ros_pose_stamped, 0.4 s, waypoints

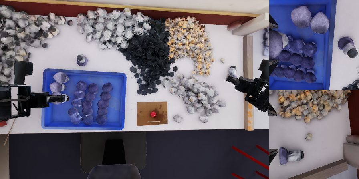R 363 -580 146, 39 -9 -91, -16 -99 3, 61. L 271 236 170, -1 -37 -93, -1 -93 37, 58. Camera 322 -5 854, -2 -12 -99, 0 -99 12
right_pose: {position: {x: 0.3626, y: -0.5803, z: 0.1457}, orientation: {x: 0.976, y: -0.074, z: 0.205, w: 0.032}}
right_gripper: {position: 0.0615}
left_pose: {position: {x: 0.2709, y: 0.2357, z: 0.1703}, orientation: {x: 0.982, y: -0.004, z: -0.005, w: 0.190}}
left_gripper: {position: 0.0582}

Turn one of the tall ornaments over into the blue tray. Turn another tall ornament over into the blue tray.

right_pose: {position: {x: 0.3695, y: -0.6150, z: 0.1263}, orientation: {x: 0.972, y: -0.057, z: 0.200, w: 0.106}}
right_gripper: {position: 0.0618}
left_pose: {position: {x: 0.2643, y: 0.2647, z: 0.1650}, orientation: {x: 0.991, y: -0.018, z: -0.006, w: 0.134}}
left_gripper: {position: 0.0471}
